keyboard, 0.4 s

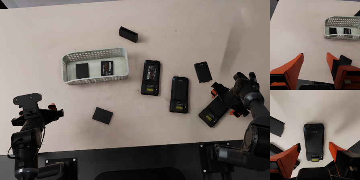R 350 1053 232, -1 100 -2, 69 0 -72, 85. L -323 937 188, -12 82 56, 98 1 19, 67. Camera 1105, 0 96 26, 100 0 0

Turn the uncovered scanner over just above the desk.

R> a1 r1
